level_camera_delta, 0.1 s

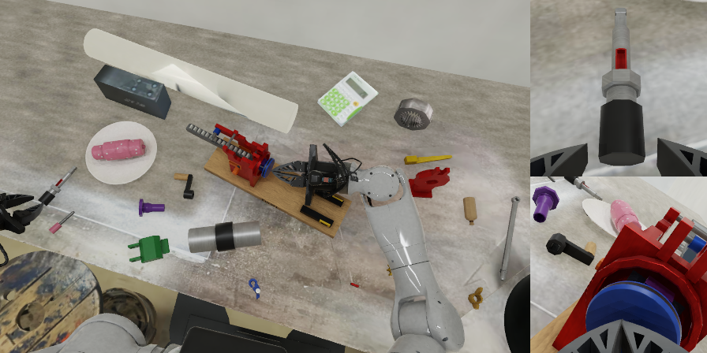R 36 860 376, -94 25 22, 7 -48 87, 0. L -611 927 315, 37 71 60, 85 1 -53, 46. Camera 965, 0 92 39, 100 0 0

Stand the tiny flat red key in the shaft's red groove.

R500500500500500500500 L512520518500501500501
